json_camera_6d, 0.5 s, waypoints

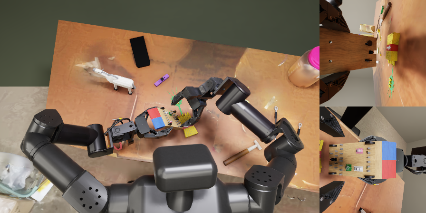R 72 47 1201, -62 54 57, -40 -84 37, 103. L 43 54 1189, 90 -26 34, -39 -84 37, 92. Camera 1315, 1 -32 -95
{"right": {"position": [0.072, 0.047, 1.201], "rotation": [-0.675, -0.002, -0.738, -0.400, -0.839, 0.368], "gripper": 0.103}, "left": {"position": [0.043, 0.054, 1.189], "rotation": [-0.191, 0.466, 0.864, -0.386, -0.845, 0.370], "gripper": 0.092}}

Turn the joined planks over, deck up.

{"right": {"position": [0.095, 0.039, 1.191], "rotation": [-0.680, 0.000, -0.733, -0.395, -0.843, 0.366], "gripper": 0.103}, "left": {"position": [0.044, 0.053, 1.188], "rotation": [-0.187, 0.464, 0.866, -0.387, -0.845, 0.369], "gripper": 0.052}}
